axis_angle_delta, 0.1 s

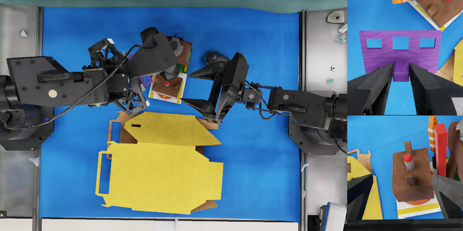R 86 -50 152, 17 87 -45, 94 -29 -19, 64. L 104 101 212, 27 -3 -96, -84 -50 -22, 15. Camera 3 -3 722, 2 0 -100, 2 -100 0

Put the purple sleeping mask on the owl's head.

right position: 0.4 -1.7 -1.1; rotation: 0.76 -0.64 0.10 10.7; gripper: 6.4
left position: -1.5 -2.9 1.0; rotation: -0.41 0.31 0.85 11.1; gripper: 0.0
